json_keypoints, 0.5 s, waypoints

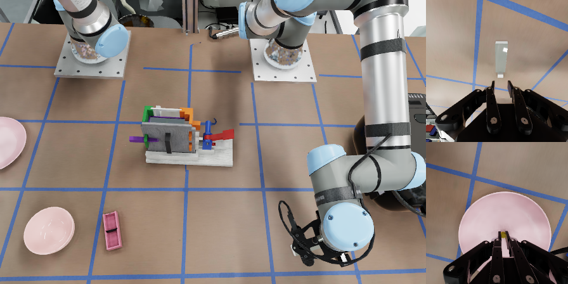R 416 -605 24, 0 1 -100, 97 26 0, 14. L 714 383 70, -9 33 -94, -97 -25 0, 35. Camera 826 17 823, -47 7 -88, 2 100 7
{"right": {"points": [416.3, -605.2, 143.8, 399.6, -608.9, 23.8, 432.0, -600.2, 23.7]}, "left": {"points": [724.7, 343.1, 183.3, 687.9, 375.8, 70.5, 740.9, 389.7, 70.5]}}

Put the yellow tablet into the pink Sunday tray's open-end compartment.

{"right": {"points": [471.9, -514.0, 200.1, 462.0, -516.3, 80.1, 481.5, -511.0, 80.1]}, "left": {"points": [724.7, 342.9, 183.2, 687.7, 375.8, 70.4, 741.2, 389.7, 70.5]}}
